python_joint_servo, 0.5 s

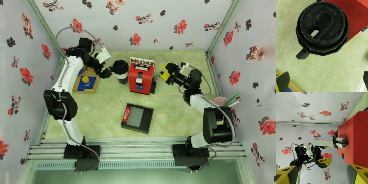R joints 3 84 40 45 -49 89, 387 -152 265, 60 80 1, 2 0 -100, 60. L joints -7 109 108 -64 29 45, 430 164 227, 28 -52 -80, -86 -51 3, 93. Camera -158 -15 985, 49 0 -87, -1 -100 -1
right.servo_j([0.053, 1.473, 0.693, 0.791, -0.858, 1.560])
right.gripper.move(0.060)
left.servo_j([-0.128, 1.907, 1.881, -1.121, 0.509, 0.791])
left.gripper.move(0.093)

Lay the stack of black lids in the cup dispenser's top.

left.servo_j([-0.125, 1.909, 1.892, -1.121, 0.505, 0.790])
